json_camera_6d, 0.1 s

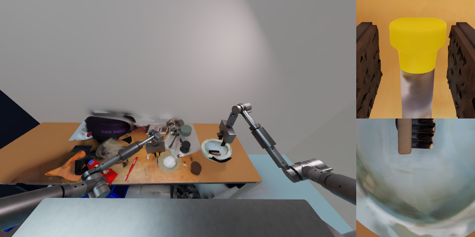R 334 178 766, -1 77 63, 3 -63 77, 53. L -181 328 887, 0 77 64, 99 -7 9, 27. Base. Camera 832, 1 -77 -63
{"right": {"position": [0.334, 0.178, 0.766], "rotation": [-0.999, -0.032, 0.017, 0.033, -0.632, 0.774], "gripper": 0.053}, "left": {"position": [-0.181, 0.328, 0.887], "rotation": [-0.116, -0.635, 0.764, 0.993, -0.071, 0.092], "gripper": 0.027}, "base": [0.000, 0.000, 0.000]}

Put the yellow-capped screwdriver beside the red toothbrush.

{"right": {"position": [0.334, 0.178, 0.766], "rotation": [-0.999, -0.031, 0.017, 0.033, -0.632, 0.774], "gripper": 0.053}, "left": {"position": [-0.181, 0.327, 0.887], "rotation": [-0.116, -0.636, 0.763, 0.993, -0.072, 0.090], "gripper": 0.025}, "base": [0.000, 0.000, 0.000]}
